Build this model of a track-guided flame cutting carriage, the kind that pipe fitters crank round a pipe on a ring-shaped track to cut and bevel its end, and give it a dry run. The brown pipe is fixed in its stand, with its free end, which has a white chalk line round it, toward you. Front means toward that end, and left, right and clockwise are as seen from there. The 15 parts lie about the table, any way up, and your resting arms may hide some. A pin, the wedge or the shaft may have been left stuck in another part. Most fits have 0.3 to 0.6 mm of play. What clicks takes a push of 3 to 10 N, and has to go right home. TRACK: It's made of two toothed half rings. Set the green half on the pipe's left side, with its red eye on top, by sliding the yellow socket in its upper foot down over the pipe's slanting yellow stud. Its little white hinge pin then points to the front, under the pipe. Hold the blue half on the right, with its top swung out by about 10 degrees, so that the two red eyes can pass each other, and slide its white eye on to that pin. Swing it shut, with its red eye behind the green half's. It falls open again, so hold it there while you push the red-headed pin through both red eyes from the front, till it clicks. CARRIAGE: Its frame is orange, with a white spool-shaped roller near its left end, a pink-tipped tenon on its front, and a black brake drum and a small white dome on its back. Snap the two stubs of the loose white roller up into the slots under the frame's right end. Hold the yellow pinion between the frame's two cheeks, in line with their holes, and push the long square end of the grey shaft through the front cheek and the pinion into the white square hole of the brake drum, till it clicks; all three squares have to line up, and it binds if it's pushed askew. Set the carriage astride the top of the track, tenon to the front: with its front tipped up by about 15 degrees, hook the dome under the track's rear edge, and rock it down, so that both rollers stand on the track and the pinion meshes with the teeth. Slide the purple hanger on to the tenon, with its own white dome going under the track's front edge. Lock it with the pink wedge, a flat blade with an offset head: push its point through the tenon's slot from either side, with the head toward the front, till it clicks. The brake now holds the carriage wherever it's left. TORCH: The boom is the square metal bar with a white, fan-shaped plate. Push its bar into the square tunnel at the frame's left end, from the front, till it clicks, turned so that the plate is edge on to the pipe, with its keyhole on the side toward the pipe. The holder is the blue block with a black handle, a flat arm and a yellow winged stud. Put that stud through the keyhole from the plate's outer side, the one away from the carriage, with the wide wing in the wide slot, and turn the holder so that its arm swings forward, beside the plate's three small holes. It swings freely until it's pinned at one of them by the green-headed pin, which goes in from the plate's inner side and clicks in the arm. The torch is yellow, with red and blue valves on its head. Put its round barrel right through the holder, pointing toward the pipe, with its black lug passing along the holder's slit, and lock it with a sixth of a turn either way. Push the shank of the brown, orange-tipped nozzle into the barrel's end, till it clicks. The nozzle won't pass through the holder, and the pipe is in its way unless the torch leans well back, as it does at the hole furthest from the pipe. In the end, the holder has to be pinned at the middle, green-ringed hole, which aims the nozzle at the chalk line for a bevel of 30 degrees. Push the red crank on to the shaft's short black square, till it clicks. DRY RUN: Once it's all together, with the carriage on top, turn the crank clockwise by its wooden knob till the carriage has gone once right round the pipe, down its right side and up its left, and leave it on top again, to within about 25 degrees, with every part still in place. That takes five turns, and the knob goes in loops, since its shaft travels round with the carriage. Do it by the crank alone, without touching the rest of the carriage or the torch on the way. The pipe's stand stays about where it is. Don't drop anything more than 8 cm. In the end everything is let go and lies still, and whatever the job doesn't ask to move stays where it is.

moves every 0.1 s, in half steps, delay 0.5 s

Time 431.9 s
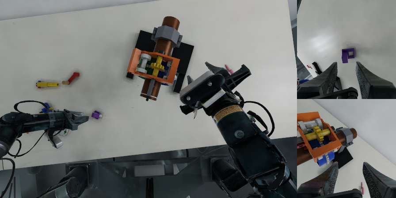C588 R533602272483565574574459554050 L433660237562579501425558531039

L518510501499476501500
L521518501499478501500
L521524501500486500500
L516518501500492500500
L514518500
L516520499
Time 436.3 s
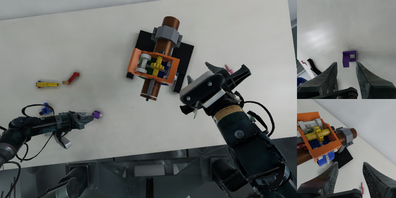C588 R533602272483565574574459554050 L436663237561579508422558523039

L492496503
L493496504
L493496504
L493496504
L494496503
L496498501
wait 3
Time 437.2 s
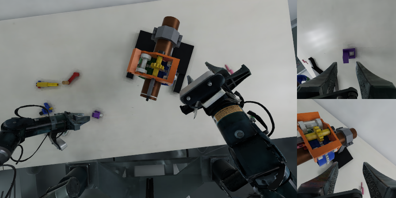C588 R533602272483565574574459554050 L434660236561579508422558523039

hold
L508506500499490499500
L517510500499480499500
L523518500499482499500
L520520503500488500500
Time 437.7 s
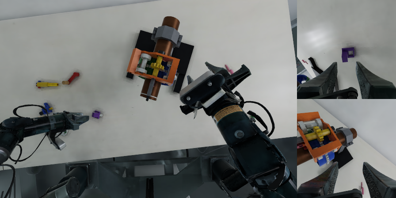C588 R533602272483565574574459554050 L433660237561579508422558523039

L516514504500494500500
L513516501
L514518500
L516520499
L513516499
L511514497
L508512497
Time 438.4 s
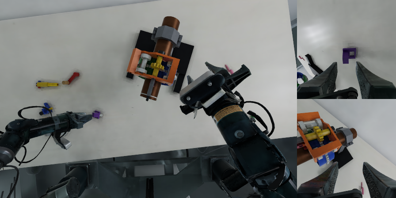C588 R533602272483565574574459554050 L436662237560579512421558517039

L508512497
L508512497
L507510496
L507508496
L506508494
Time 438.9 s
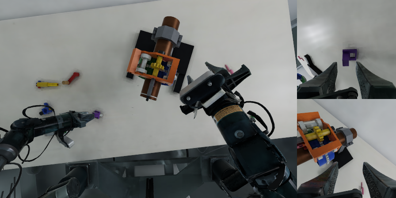C588 R533602272483565574574459554050 L437664238561579512421559517039

L506508494
L506508494499498501461
L504506496500498500461
L501502499500500500477
L497504500
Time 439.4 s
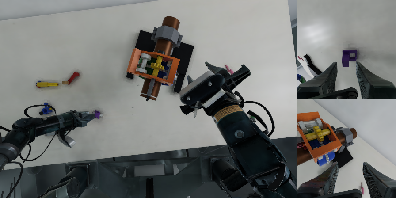C588 R533602272483565574574459554050 L438665238561579513421559517039

hold
hold
hold
hold
hold
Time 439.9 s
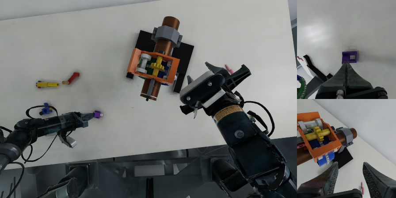C588 R533602272483565574574459554050 L439666238561579513421559516000

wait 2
L492488497
L482476496
L479464496503504500540
L479454499506508500540
L487458504513520501533
L494462506518530504513
L499470507523538506500
L500476508525542506500
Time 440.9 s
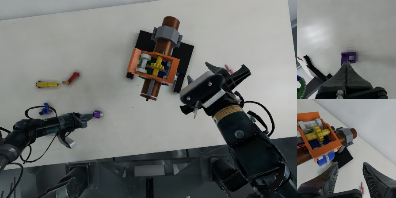C588 R533602272483565574573459554050 L437665237560579512420558516006

L503482508527544504500
L506484508527544504500
L507488507525544503500
L506492506525544503500
L507496504525544503500
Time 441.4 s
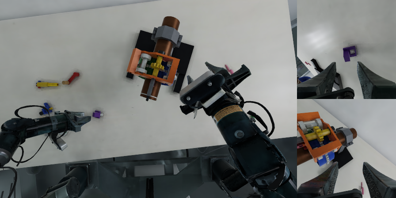C588 R533602272483565574573459554050 L435659237560579510423555533044

L507496504525546503500
L507498504525546503500
L506498506525546503500
L506498506525544500500
L507498504525544500500
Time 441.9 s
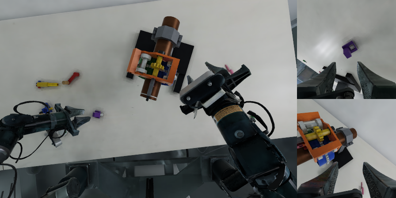C588 R533602272483565574573459554050 L436657238560579506436544563044

L506500503525544500500
L506500503525546500500
L504502501524546499500
L504502501525546497500
L503502500525546497500
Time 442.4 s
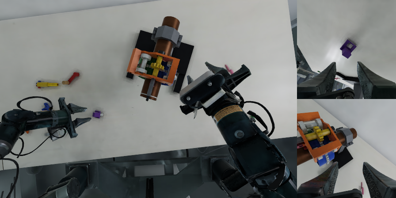C588 R533602272483565574573459554050 L437658238560580502455532583044

L501502499524546496500
L499502496523546494500
L497502494523546492500
L496500496517532494500
L497498500510518496500
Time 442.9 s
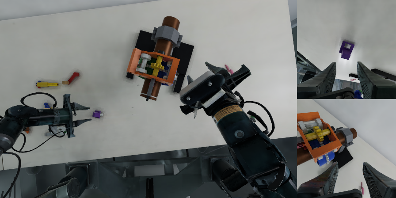C588 R533602272483565574573459554050 L438660238561579497485516598044

L499494501504508499500
L497494503
L497494503
L497494503
L497494503
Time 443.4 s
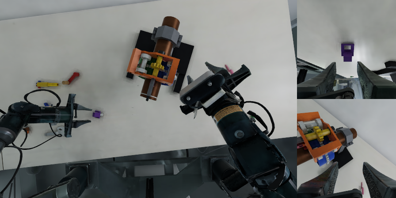C588 R533602272483565574573459554050 L438661236562578490512502599044

L499496501
hold
hold
hold
L500508503
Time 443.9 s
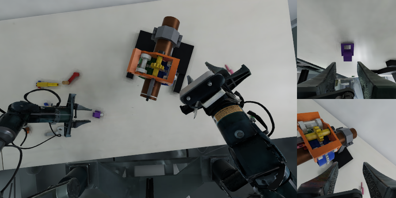C588 R533602272483565574573459554050 L438661236563577490514502599044

L501518504
L507524504
L511526506
L511520506
L516516501
L517518497
L518520496
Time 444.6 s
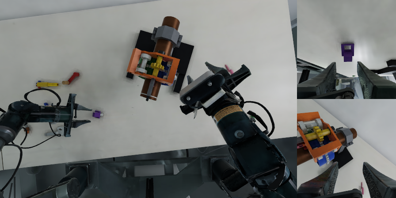C588 R533602272483565574573459554050 L438661236563577489516502599044

L516516496
L513514496
L511512497
L511512497
L513512496
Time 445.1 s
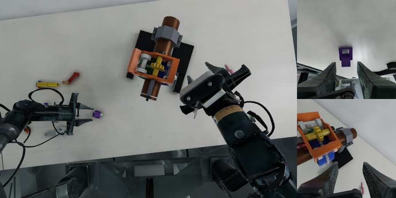C588 R533602272483565574573459554050 L439665237562578490516501599044

L511512494
L510510496
L507508496
L507508496
L507508496500496500460
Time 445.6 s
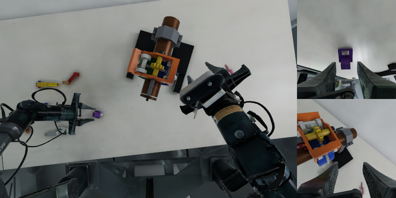C588 R533602272483565574573459554050 L440666237562578490516500599044

L507508496500496500460
L506506497500498500471
L504502499500500500483
L501502499500500500483
L500502500500500500483
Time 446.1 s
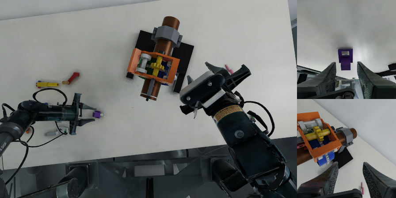C588 R533602272483565574573459554050 L441667237562578490516500599037

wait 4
R496512487492492508500 L500486500
R490524476482482518500 L500470500
R487532465475474525500 L501458499
R486532460472472528500 L504446499501500501490
R484530459470470530500 L521452510514506509490
R484532456470470530500 L537462523527510516490
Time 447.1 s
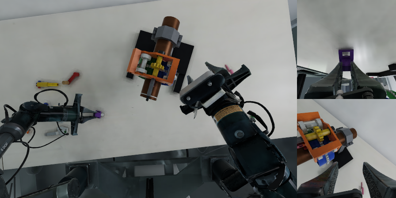C588 R533602271482566573573459554050 L441667236563577491515500599018

R483536452470468530500 L545476534537512520490
R482538450467468530500 L547486541541510518490
R487528465477478520500 L545490545544510518490
R490518479486488511500 L545488548544512518490
R494510489493496504500 L544486547545512520490
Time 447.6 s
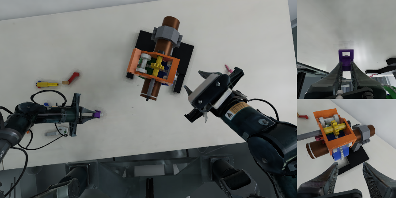C588 R530609266459572556568483571050 L444661237560580494516496599018

R499510493494498503500 L544484547547512518490
R500510494 L542482545547512518490
R500510494 L541478544547514518490
R500508494 L541474541545514520490
R500506494 L538472541545512520490
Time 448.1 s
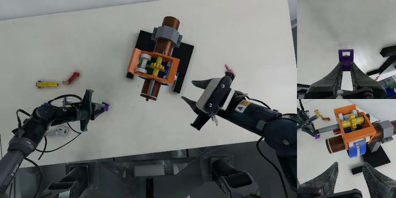C588 R528613260442572539557502582050 L453661244547587511528473592018

R500502497 L537468537545512520490
L534464534547512521490
L534462528547512521490
L532458527545512523490
L531456525545512523490
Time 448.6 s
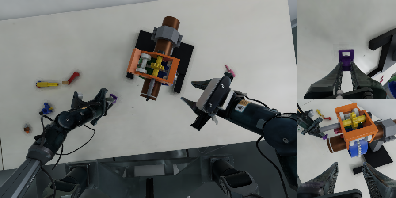C588 R528614259441572537557504582050 L462661251537587532544453577018

L530452524545512523490
L530448518545512523490
L530446516545512523490
L527444513544512524490
L524442510544510524490
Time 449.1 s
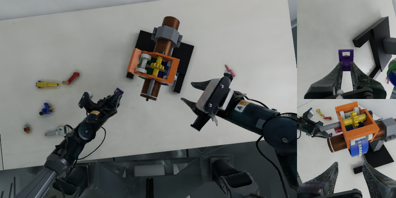C588 R528614259441572536557505582050 L470658256527580553560443556018

L523440506542510526490
L523438503542510526490
L523436500542510526490
L523436497542510526490
L525436494542510526490
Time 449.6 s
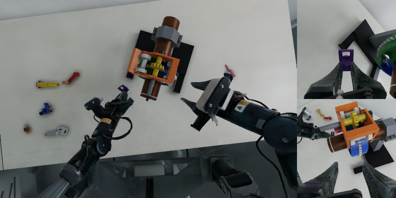C588 R528614259441572536557505582050 L475652258520567572576443532018

L525436492541510527490
L527438490541510527490
L528440489540510528490
L533440487540510528490
L537440486538512527490
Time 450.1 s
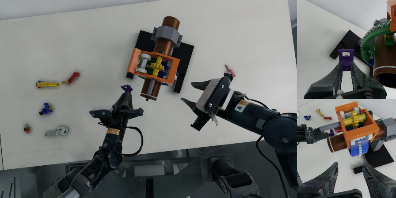C588 R528614259441572536557505582050 L480644257516550585587453512018

L542440489538514524490
L548442492537514523490
L542450497528512514490
L545456500524514510490
L549462501520516509490
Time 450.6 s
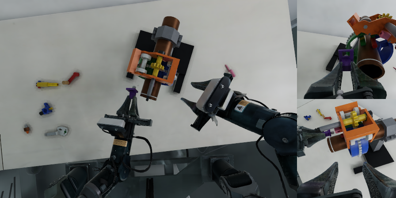C588 R528614259441572536557505582050 L486633254516528595596475491018

L549466501518516510490
L545470500516514507490
L534474500511510503490
L527474507510508499490
L521472513507506496490
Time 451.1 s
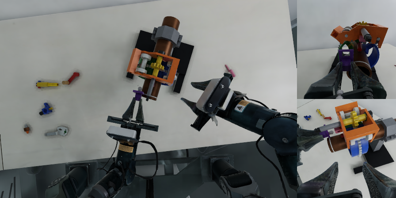C588 R528614259441572536557505582050 L491627253520513597598493481018

L521470518507504496490
L520470520506504494490
L518472521504504496490
L516476516504504496490
L514480511504502496490
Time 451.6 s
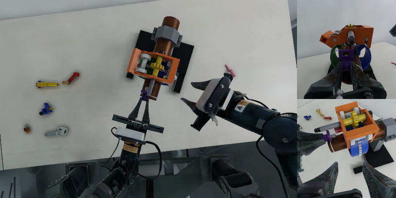C588 R528614259441572536557505582050 L496626253526509596597502474018

L513480507503502494490
L513480507503502494490
L511478506503502494490
L510478507503502494490
L507484504
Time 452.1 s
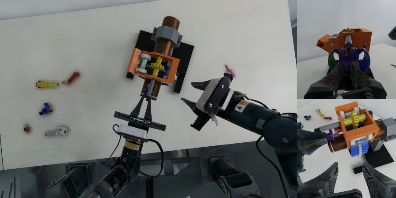C588 R528614259441572536557505582050 L498624255527508596596502473018

L506488503
L503492500
L501494501
L499496501
L500496500
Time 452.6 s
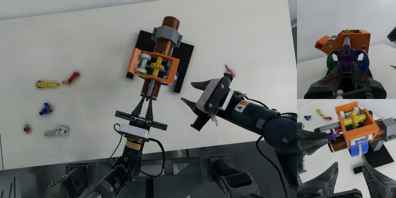C588 R528614259441572536557505582050 L499624256527507596596502473018

hold
hold
hold
hold
L501500504501502499490
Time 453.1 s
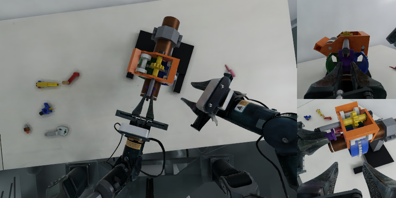C588 R528614259441572536557505582050 L499623256528506596596502472018

L501498507503504500490
L501500507
L501502504
L499504501
L499506501
L499506501
L499504501
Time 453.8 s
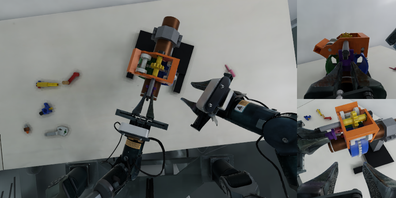C588 R528614259441572536557505582050 L500622257529505596596502471018

L497504500
L497504500
L499504501
L499504501
L497504500
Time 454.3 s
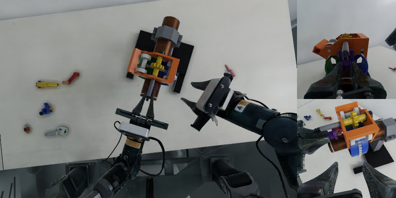C588 R528614259441572536557505582050 L500621257529505595596502470018

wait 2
L499504499
L497506500
L499504501
L499502504
L500500506
L501500507
L503500508
L504500510
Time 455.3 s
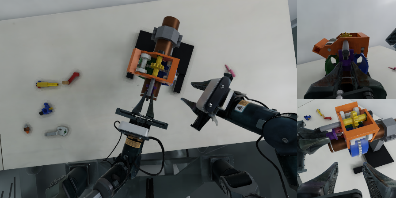C588 R528614259441572536557505582050 L500622257530505595596502470018

L504500510
L503500511
L503502508
L504502507
L504502507
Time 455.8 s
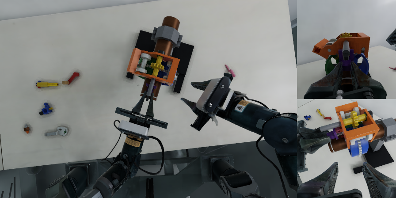C588 R528614259441572536557505582050 L500622258530504595595502470018

L503502506
L503502506
L501502504
hold
hold
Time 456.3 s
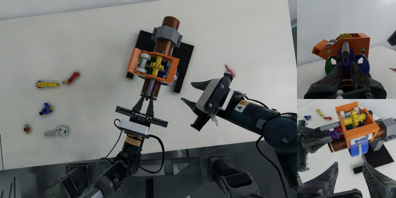C588 R528614259441572536557505582050 L500622259530504595595502470018

hold
hold
hold
hold
hold
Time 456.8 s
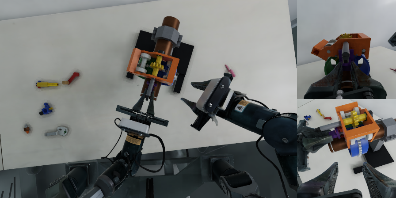C588 R528614259441572536557505582050 L500622259529504595596502470018

L503502506
L506500511
L504500510
L503500511
L504502513
L504500510
L504500510
L504502510
L503502508
L501502507
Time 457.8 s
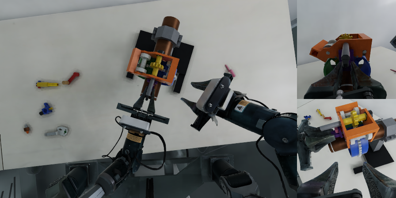C588 R528614259441572536557505582050 L501622261529505596596501471018

L501502507
L503502506
L501502504
L501502501
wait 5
L500502503500500500517
L500502503500500500517
L501502501500500500513
L503492497
L504488496
L501488496
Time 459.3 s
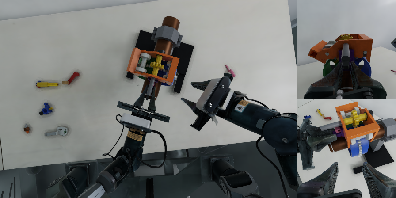C588 R528614259441572536557505582050 L501622262529505596596501471020

L500490497
L496492487
L493492476
L493494479
L489500477
L483504477
L483504477
